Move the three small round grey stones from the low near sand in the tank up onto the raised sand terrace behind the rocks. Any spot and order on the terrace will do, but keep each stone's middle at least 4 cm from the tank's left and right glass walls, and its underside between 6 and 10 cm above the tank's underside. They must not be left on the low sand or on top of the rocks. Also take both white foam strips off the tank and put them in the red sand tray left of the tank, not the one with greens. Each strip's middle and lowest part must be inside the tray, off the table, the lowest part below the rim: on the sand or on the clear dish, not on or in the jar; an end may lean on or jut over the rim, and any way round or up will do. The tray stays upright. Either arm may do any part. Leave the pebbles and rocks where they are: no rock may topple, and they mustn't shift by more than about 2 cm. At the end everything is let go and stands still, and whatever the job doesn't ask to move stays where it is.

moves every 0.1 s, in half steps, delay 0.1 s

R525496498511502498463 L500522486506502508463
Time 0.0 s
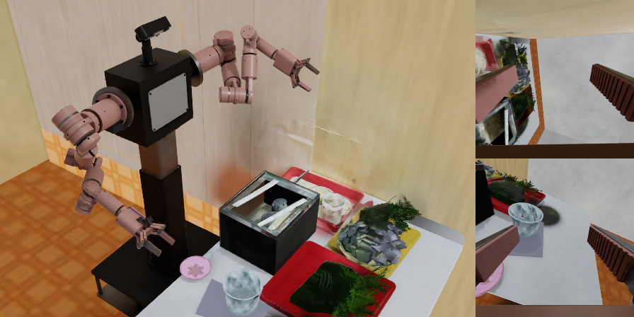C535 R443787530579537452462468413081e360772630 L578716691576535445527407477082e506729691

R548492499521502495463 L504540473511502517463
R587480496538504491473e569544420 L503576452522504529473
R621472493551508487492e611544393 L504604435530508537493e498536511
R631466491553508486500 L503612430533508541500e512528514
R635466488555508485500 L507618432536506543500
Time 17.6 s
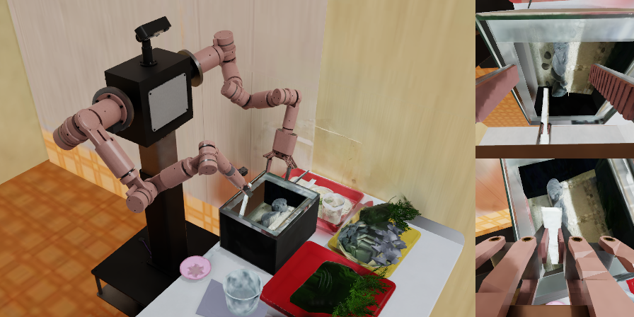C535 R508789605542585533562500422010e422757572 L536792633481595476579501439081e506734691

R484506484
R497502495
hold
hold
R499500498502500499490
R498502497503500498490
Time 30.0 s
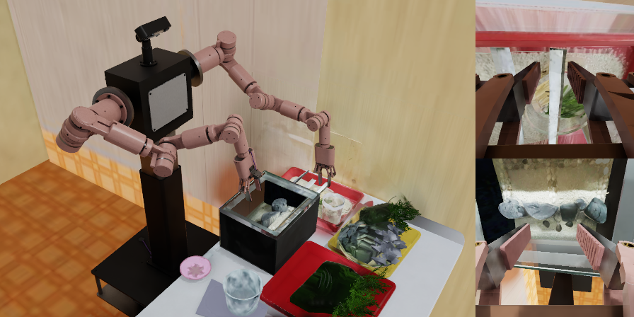C535 R514795609522598503441515421057e436737604 L597834681509599494581489443034e532750718

R492586510515498504491e489536476 L494410499
R492598513518498505493e488534472 L487396502
R490598510516498506491 L484394498
R489598512519496506495 L483390500
R491570508515496504488 L487418499
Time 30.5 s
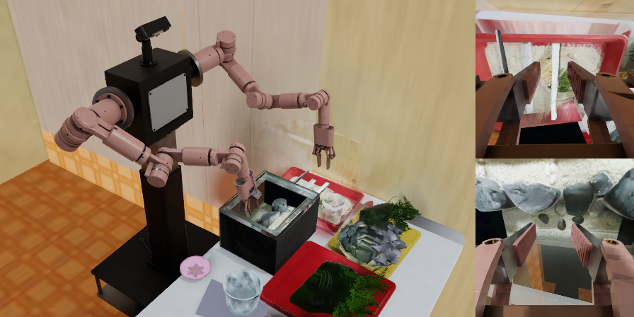C535 R513817612518597516442524422046e434743599 L593811681509599493581489443034e531747713

R493542504508498502490 L493444497
R498520504503500501494 L497470499
R497506502 L502490499
hold
hold
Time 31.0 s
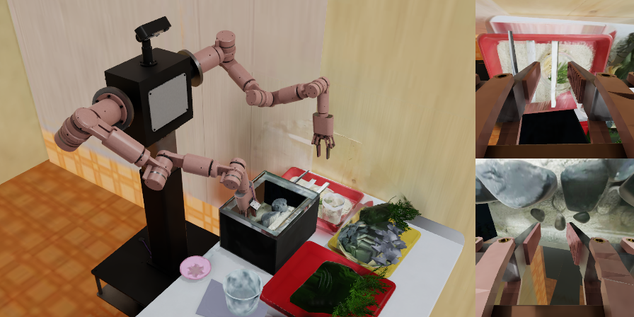C535 R512828613516596523443528423034e434744596 L591798681509599493581488443034e531743710

R500510500503500501500
R499522503506500501500
R496534505506500501500
R496544508506500498500
R495540506
R492534503498500501500
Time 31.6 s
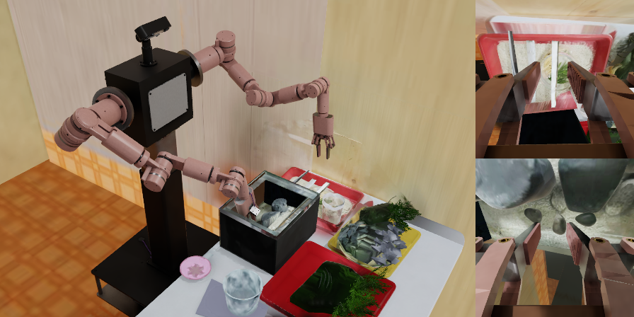C535 R512836615516595527443532424034e434744594 L591798681509599493581488443034e531743710

R497524502
R498512501497500499500
R499506498497500499474
R500502500500500500474
R500500500500500500484
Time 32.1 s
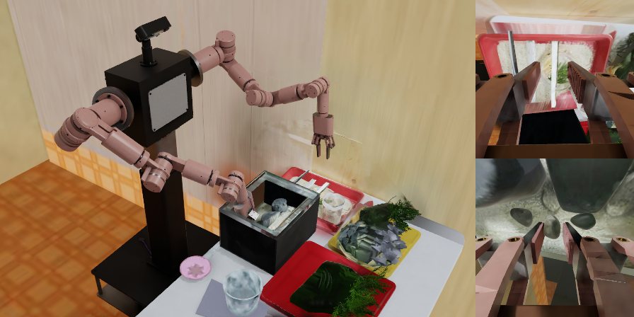C535 R511840614517595526443530424020e434745594 L591798681509599493581488443034e531743710

R500500500500500500494
R500500500500500500494
R500500500500500500494
R502494499
R501490497
R502480496
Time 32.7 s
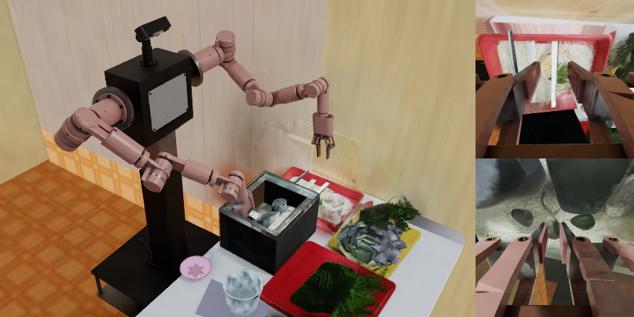C535 R511840614517595525443530424015e434745594 L591798681509599493581488443034e531743710

R504472495498498501490e504492499
R504462495e504490502
R505454494498500501490
R508462494
R502472499497502499490
